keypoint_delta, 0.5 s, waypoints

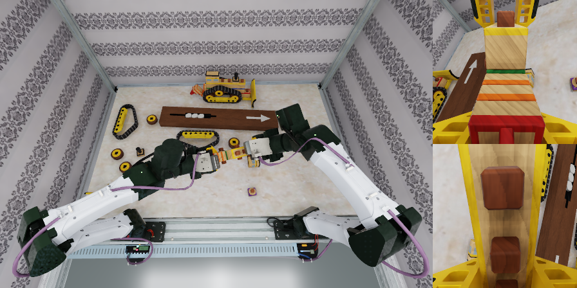R 130 641 344, -55 79 28, -22 -46 86, 31. L -13 626 300, 82 40 40, 20 46 -87, 31. Camera 848, -1 87 49, 100 1 0

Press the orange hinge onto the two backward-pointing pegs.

R492490495468469516481497461 L510516507490493525503522472
